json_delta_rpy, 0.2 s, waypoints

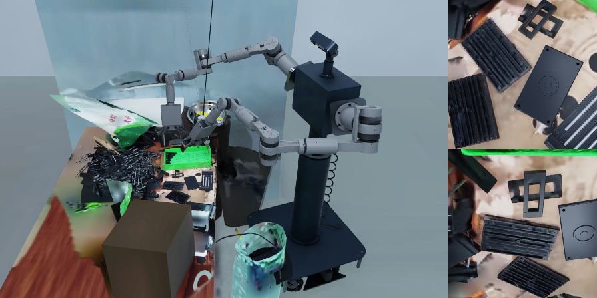R 605 -263 143, 8 25 -97, -96 27 -1, 78. L 560 -112 208, 35 -40 -85, -90 -41 -17, 79. Camera 946 1414 1274, -28 -78 -56, -94 34 0

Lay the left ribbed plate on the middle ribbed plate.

{"right": {"position": {"x": -3.1, "y": -0.9, "z": -5.3}, "rotation": {"roll": -0.3, "pitch": 0.5, "yaw": 0.1}, "grip": 1.00}, "left": {"position": {"x": 5.9, "y": 2.5, "z": -7.2}, "rotation": {"roll": -0.8, "pitch": 0.0, "yaw": 1.0}, "grip": 1.00}}
